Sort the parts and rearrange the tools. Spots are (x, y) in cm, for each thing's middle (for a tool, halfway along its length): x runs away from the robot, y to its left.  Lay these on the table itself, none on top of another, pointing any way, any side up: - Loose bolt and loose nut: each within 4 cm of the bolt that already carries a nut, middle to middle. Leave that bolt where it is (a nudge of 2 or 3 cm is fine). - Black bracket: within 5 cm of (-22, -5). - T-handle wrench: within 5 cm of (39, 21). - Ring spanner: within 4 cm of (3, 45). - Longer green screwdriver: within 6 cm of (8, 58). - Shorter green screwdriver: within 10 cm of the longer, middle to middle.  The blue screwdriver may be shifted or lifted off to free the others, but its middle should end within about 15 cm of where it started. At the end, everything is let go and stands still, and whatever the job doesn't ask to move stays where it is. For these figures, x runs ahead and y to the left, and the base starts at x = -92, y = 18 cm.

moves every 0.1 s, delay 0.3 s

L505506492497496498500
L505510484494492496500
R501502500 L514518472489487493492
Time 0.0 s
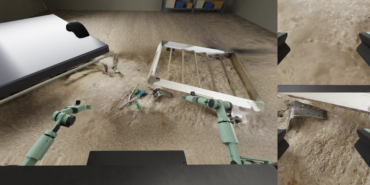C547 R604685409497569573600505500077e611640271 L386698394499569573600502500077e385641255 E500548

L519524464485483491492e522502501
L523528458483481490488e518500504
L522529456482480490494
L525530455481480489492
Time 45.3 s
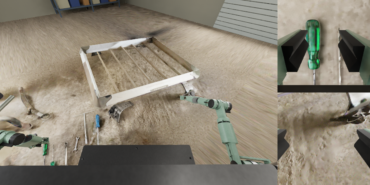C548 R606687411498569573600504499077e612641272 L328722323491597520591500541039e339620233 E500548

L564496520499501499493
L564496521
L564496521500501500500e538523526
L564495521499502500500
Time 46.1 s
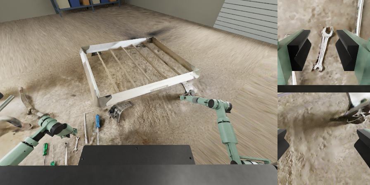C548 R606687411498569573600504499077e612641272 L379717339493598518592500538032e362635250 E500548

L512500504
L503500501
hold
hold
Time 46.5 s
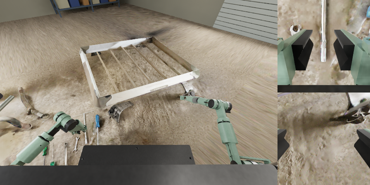C548 R606687411498569573600504499077e612641272 L393716344493598517593500538027e371639257 E500548

L499512503500501500500
L498523505
L496533506499501499500
L496540507
L498533505
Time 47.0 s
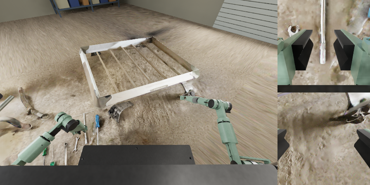C548 R606687411498569573600504499077e612641272 L393719344493598517593500538027e372639258 E500548

L499523503
L500515502
L500510500
L500505500500501500481
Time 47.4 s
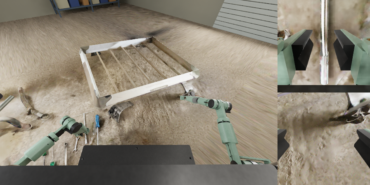C548 R606687411498569573600504499077e612641272 L392733346494599516593500537027e373639260 E500548

L500502500500501500481
L500501500500500500489
hold
hold
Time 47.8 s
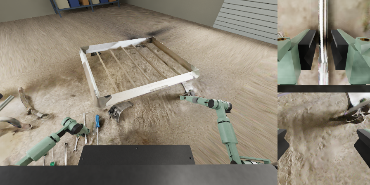C548 R606687411498569573600504499077e612641272 L392737346494598516593499536015e374639260 E500548

hold
L500500500500500500490
L500500500500500500490
L500500500500500500490
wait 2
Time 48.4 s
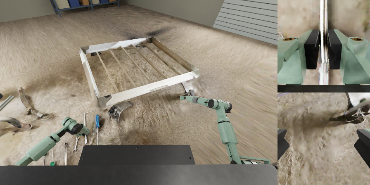C548 R606687411498569573600504499077e612641272 L392737346494598516593499536011e374639260 E500548

L500497500
L500492500
L500479500
L500467501
L500470501
L500477500
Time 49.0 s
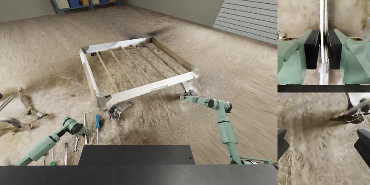C548 R606687411498569573600504499077e612641272 L392734346494599516593500536011e373639260 E500548

L500488500
L500496501
hold
hold
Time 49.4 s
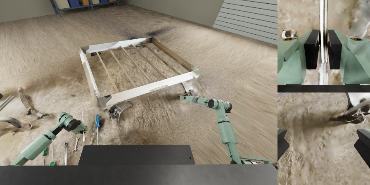C548 R606687411498569573600504499077e612641272 L393723346495599516593499536011e372639260 E500548

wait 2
L493500509
L486501518
L476500532
L470499541500501500490
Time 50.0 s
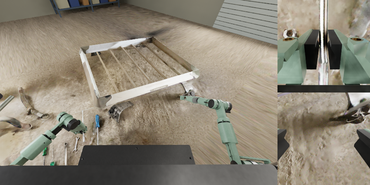C548 R606687411498569573600504499077e612641272 L392723346494599516593500536011e371638261 E500548

L465498548501501500490
L463498551501501501490
L463498553
L463498553501501500490
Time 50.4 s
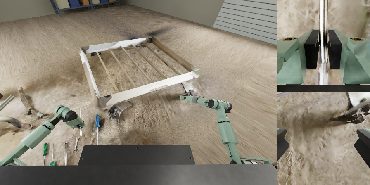C548 R606687411498569573600504499077e612641272 L381723360495599515594500535011e367635273 E500548

L466498548
L470499543501501500490
L479507532
L486515521
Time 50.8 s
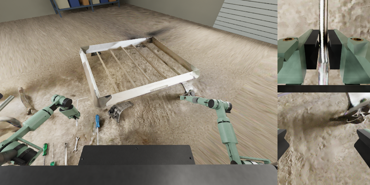C548 R606687411498569573600504499077e612641272 L365723380494599516594500533011e364628291 E500548

L494522511
L500527505
L502523502
L502515502
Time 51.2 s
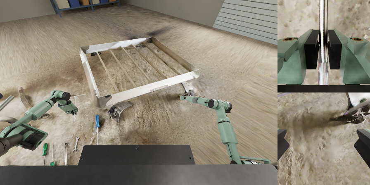C548 R606687411498569573600504499077e612641272 L356728391494598517595500532011e366622304 E500548

L501507501500500500514
L501502500500500500514
L500500500500500500513
L500501500500500500505
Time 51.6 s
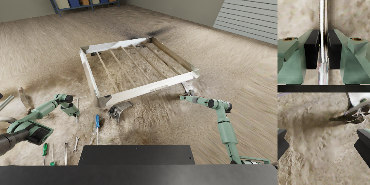C548 R606687411498569573600504499077e612641272 L357737392494598516595500532011e370621308 E500548

hold
hold
hold
hold
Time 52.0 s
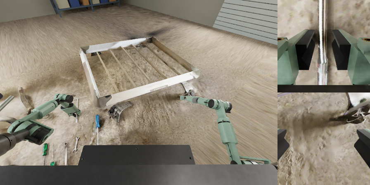C548 R606687411498569573600504499077e612641272 L357736392494598517595500532022e370621308 E500548

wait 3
R491504494498497503493 L500490499
R483508488496493507493 L500479498
R472514479494488511482 L503469492
R463518472492485514487 L507463487500501500500
R457521467490483517480 L516468475501506500500
R455521466490482518488 L525475466503509501500
R459519469491484517482 L530482458503510501500
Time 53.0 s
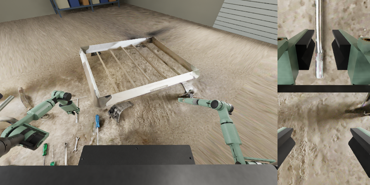C548 R596691404480572566598517512062e617640272 L359726391495598518595499532022e365623301 E500548

R463517473491486515490 L533483456503511500500
R473511481494490511491 L534484455503510500500
R482507488496493508500 L534484456503510501500
R491504495498497504500 L531486461503509501500
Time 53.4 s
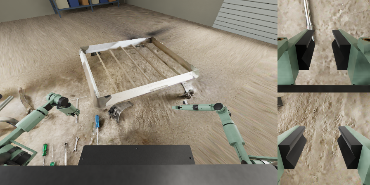C548 R579700390447571546585542531038e623639273 L370714378497597523598499519022e359629283 E500548

R498501499 L527488466503508500500
R500500500 L519492475501506500500
L512495482501504501500e504504484
L506498492e505503491
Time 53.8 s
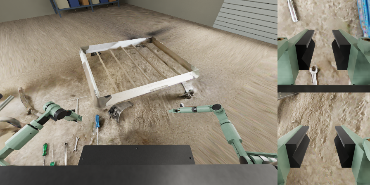C548 R572703385437568537578552536033e623638277 L383706362499596529600499505022e358633267 E500548

L502501497
hold
hold
B500505505
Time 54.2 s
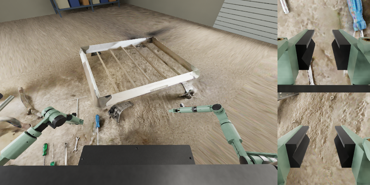C548 R572703385437568537578552536033e622638277 L388705356500595530600500500022e358634260 E500548

B499510511
B498515516
B497518518
B497520520
B496520521
B496520521
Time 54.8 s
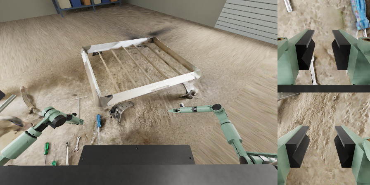C548 R569705383437568537577552537033e620640274 L385706352500595530600500501022e356635256 E500548

B496520521
B497520520
B497520520
B497520521
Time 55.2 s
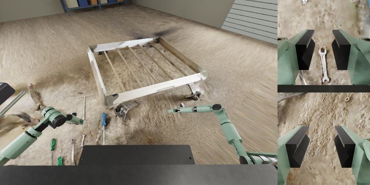C548 R569704384437568537577552537033e621640276 L386706353500595530600500501022e357635257 E500548

B497519521
B497519521
B497519521
B497520521
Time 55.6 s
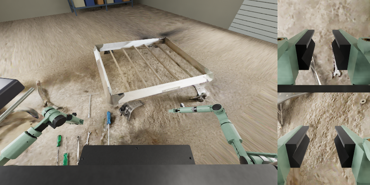C548 R567706385438568538578552535033e616641276 L383707358501595530600500499022e352636263 E500548

B497520521
B496520521
B496520520
B496520520
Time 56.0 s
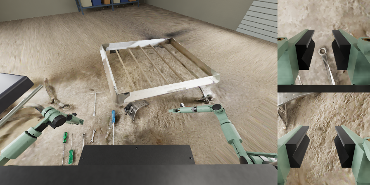C549 R571706379437568537578552536033e621641271 L387707350500595530600500500022e358637254 E500548

B497520520
B497519521
B497519521
B497519521
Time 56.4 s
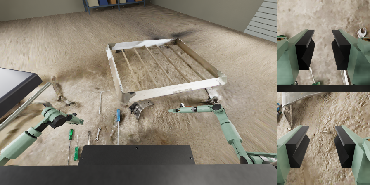C548 R571705381437568537577552537033e622640273 L387706351500595530600500501022e358635255 E500548

B497519521
B497520521
B497520521
B497520521
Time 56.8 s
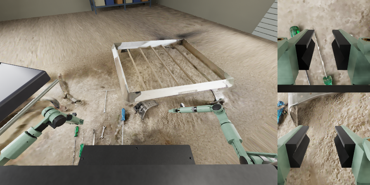C548 R575699383437568537577552537033e626634275 L391700352500595530600500502022e363630256 E500548

B497520521
B497520520
B497519520
B497519520
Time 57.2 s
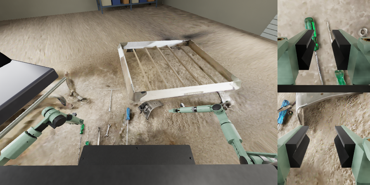C548 R569703384437568536577552537033e621638277 L385705352500595530600500502022e357634256 E500548

B497519520
B497520521
B497520521
B497520521
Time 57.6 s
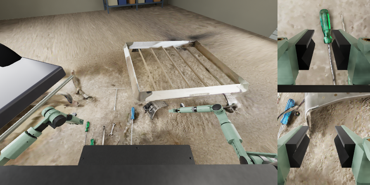C548 R570707381437568537577552537033e621642273 L386709350500595530600500501022e358638254 E500548

B497520521
B497519521
B498515515
B499510510
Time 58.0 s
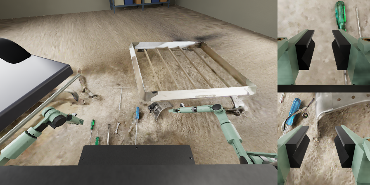C548 R569704383437568537577552536033e620639274 L385706353500595530600500501022e356635257 E500548

B500505505
hold
hold
hold
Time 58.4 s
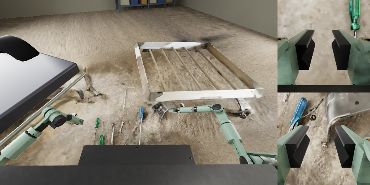C548 R572704387437568537577552536033e623639278 L388705357500595530600500501022e359635261 E500548

hold
R496511501
R492522502
R487535503
R483545504
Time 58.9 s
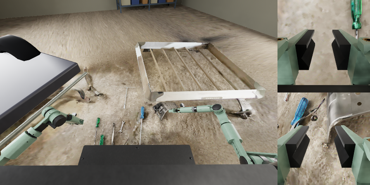C548 R572705387437568538578552536033e622639278 L389705357500595530600500500022e359635261 E500548

R479542507
R477535511499500500500
R480524512
R483517511
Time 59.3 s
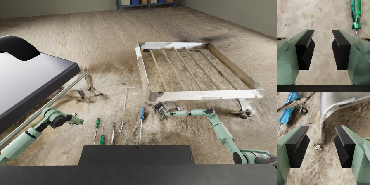C548 R567720388437568537578551537033e617639283 L389705357500595530600500500022e359635261 E500548

R489510508500500500491
R493505504500500501491
R497502502500500500479
R499501501500500500486
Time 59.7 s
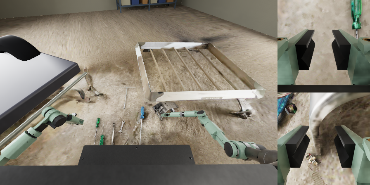C548 R559731392437569537578551536032e611637292 L389705357500595530600500500022e359635261 E500548

R500500501500500500491
hold
hold
hold
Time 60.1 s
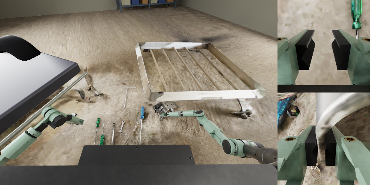C548 R558731393437568537577552536007e610636294 L389705357500595530600500500022e359635261 E500548

R500501500500500500492
R500501500500500500492
R500500500500500500494
R500501500500500500494
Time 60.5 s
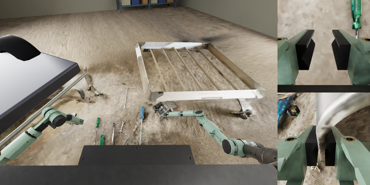C548 R557731393437568537577552536006e610636294 L389705357500595530600500500022e359635261 E500548

R500501500500500500494
R500498500
R500496500
R502487495
R504478490
R506482485
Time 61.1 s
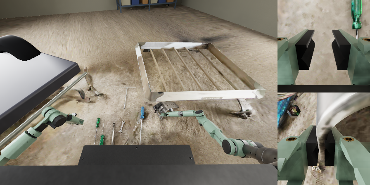C548 R557730393437568537577553535006e610636293 L389705357500595530600500500022e359635261 E500548

R507486485
R504493490
R501498497
hold
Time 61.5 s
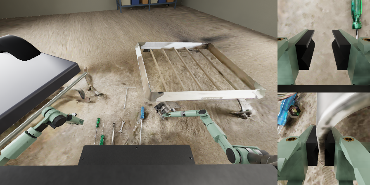C548 R560724388437569536578552535006e612639286 L389705357500595530600500500022e359635261 E500548

hold
hold
hold
hold
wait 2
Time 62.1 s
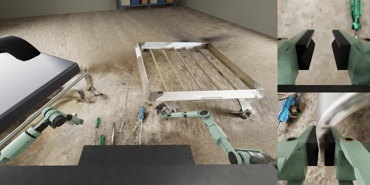C548 R561723386437569536578552535006e613640282 L389705357500595530600500500022e359635261 E500548

R501500489
R502500478500502500494
R504502461500504500494
R506502448500505500494
R507502440500505500494
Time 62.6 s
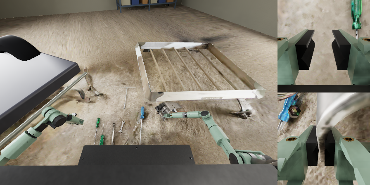C548 R561722384438569537578552536006e613640278 L389705357500595530600500500022e359635261 E500548

R507502437500505500494
R508502435500506500494
R508503434499506500494
R507502437500506500494
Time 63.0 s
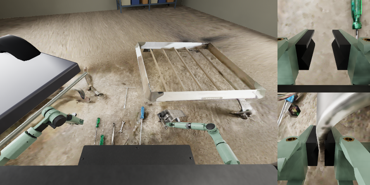C548 R564723363440569541580551531006e613643253 L389705357500595530600500500022e359635261 E500548

R507502438500506500494
R506503450499505500494
R504505461499504500494e502485465
R503512477e507492483
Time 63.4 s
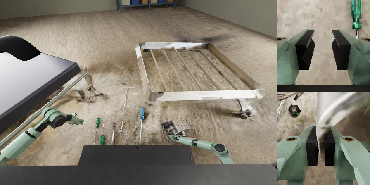C548 R567723337444568547582551524006e610638226 L389705357500595530600500500022e359635261 E500548

R501519488
R501518497
R500514500
R499508500500500500514
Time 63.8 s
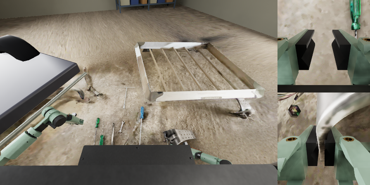C548 R568727323446568549583552520006e610633213 L389705357500595530600500500022e359635261 E500548

R500502500500500500514e506501501
R500501500500500500513e506500500
R500501499500500501505
hold
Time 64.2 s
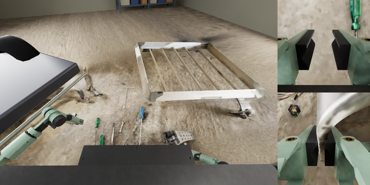C548 R568731323446568549583551521010e609634215 L389705357500595530600500500022e359635261 E500548

hold
hold
hold
hold
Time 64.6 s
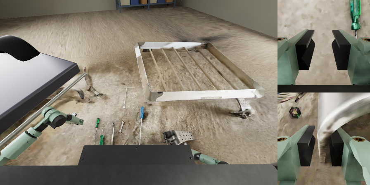C548 R568730324446567550583551521018e611634215 L389705357500595530600500500022e359635261 E500548

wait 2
R506493494
R513485488
R521473482
R525464480
R524459489
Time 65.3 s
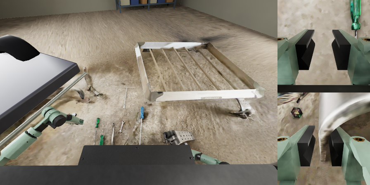C548 R570728322445567550583552521018e612633213 L389705357500595530600500500022e359635261 E500548

R520456500
R519467519
R519480532
R520491546
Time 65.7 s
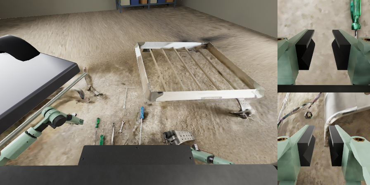C548 R579712317445567550583552520018e619627205 L389705357500595530600500500022e359635261 E500548

R520497555
R521499560
R521500560
R520505557498500497500
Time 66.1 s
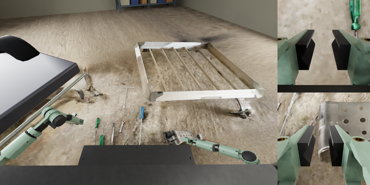C548 R586705332445567549583552521018e628630215 L389705357500595530600500500022e359635261 E500548

R519509554496501495500
R517513545490501486510
R514516536484502479510
R514518534483500476514
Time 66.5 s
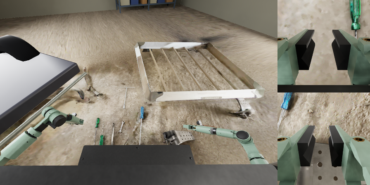C548 R595706356447570548584550519018e634637239 L389705357500595530600500500022e359635261 E500548

R513520533483500476509
R511518531485501478512
R509516528486501480508
R506511520489501486508
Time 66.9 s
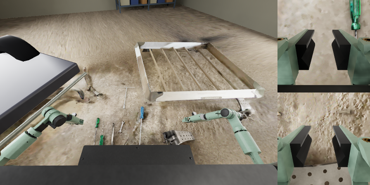C548 R601715370473592530596526507029e634638267 L389705357500595530600500500022e359635261 E500548

R503506515493500491500
R501503508497500496500
R499500503
hold
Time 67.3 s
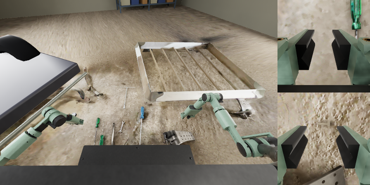C548 R606721380498599512600502502038e625634293 L388705357500595530600500501022e359635261 E500548

hold
R500513499
R500526499500501500500
R499531499
R499532500
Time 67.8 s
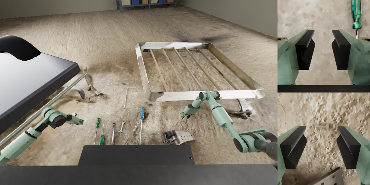C548 R606723381500599511600500502039e623633297 L389706357500595530600500500022e359635261 E500548

R499524500
R499515500
R499508500500500500487
R500503500500500500487
